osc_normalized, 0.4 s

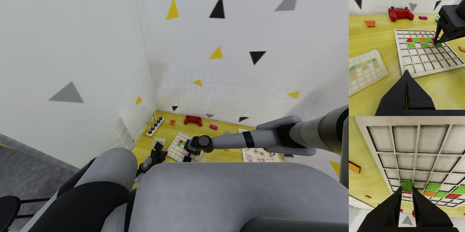R 352 -72 25, 15 -23 -96, 50 86 -13, 24. L 339 115 21, 59 -64 -49, -67 -73 14, 0. Base. Camera 63 61 664, 69 0 -72, 0 -100 0

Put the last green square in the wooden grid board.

[-0.011, 0.004, -0.014, -0.005, 0.003, 0.000, 0.14, 0.000, 0.000, 0.000, 0.000, 0.000, 0.000, 1.00, 0.000, 0.000, 0.000]
